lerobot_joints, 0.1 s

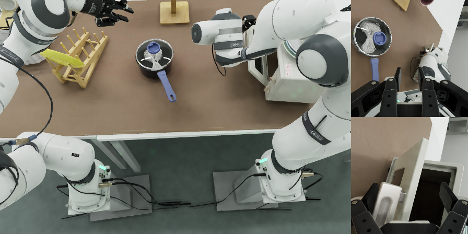R joints 7 9 25 -127 -72 106 46, 548 -330 136, 44 -76 -47, 21 -42 88, 87. L joints -19 -39 -3 -138 -45 127 -23, 420 167 381, 31 -66 -69, 29 -62 73, 32. Camera -234 23 988, 41 0 -91, -4 -100 -2
{"right_j1.pos": 6.5, "right_j2.pos": 9.4, "right_j3.pos": 24.5, "right_j4.pos": -127.1, "right_j5.pos": -71.7, "right_j6.pos": 106.2, "right_j7.pos": 45.9, "right_grip.pos": 99, "left_j1.pos": -18.7, "left_j2.pos": -38.7, "left_j3.pos": -3.2, "left_j4.pos": -138.3, "left_j5.pos": -44.7, "left_j6.pos": 127.0, "left_j7.pos": -23.3, "left_grip.pos": 36}

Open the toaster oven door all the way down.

{"right_j1.pos": 6.5, "right_j2.pos": 8.7, "right_j3.pos": 25.1, "right_j4.pos": -127.2, "right_j5.pos": -68.5, "right_j6.pos": 106.4, "right_j7.pos": 43.6, "right_grip.pos": 98, "left_j1.pos": -18.7, "left_j2.pos": -38.7, "left_j3.pos": -3.2, "left_j4.pos": -138.3, "left_j5.pos": -44.7, "left_j6.pos": 127.0, "left_j7.pos": -23.3, "left_grip.pos": 36}
